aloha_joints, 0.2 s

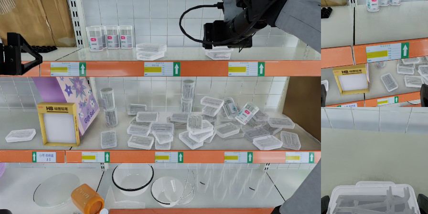R joints 17 83 104 -47 8 4, 398 -212 342, 90 12 -43, 13 -99 0, 88. L joints -40 42 88 -67 -28 -11, 174 263 350, 93 -16 -33, -17 -99 0, 98. Camera -215 -20 438, 89 -2 -46, -2 -100 0
[-0.695, 0.741, 1.528, -1.174, -0.493, -0.186, 0.99, 0.291, 1.441, 1.811, -0.819, 0.143, 0.065, 0.89]

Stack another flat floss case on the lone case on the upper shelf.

[-0.695, 0.741, 1.528, -1.174, -0.493, -0.186, 1.00, 0.309, 1.445, 1.803, -0.825, 0.192, 0.086, 1.00]
